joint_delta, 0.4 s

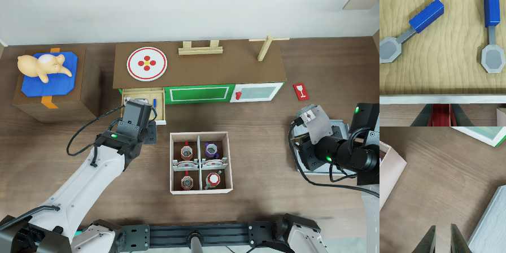R joints -16 59 62 -69 -20 -38, 229 -255 230, 46 22 -86, 44 -90 0, 9. L joints -20 81 47 -26 -10 -18, 325 166 104, 51 1 -86, 2 -100 0, 12. Camera 68 28 791, 35 -1 -94, -3 -100 0

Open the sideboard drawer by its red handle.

R500500500500500500499 L487463471480496487494
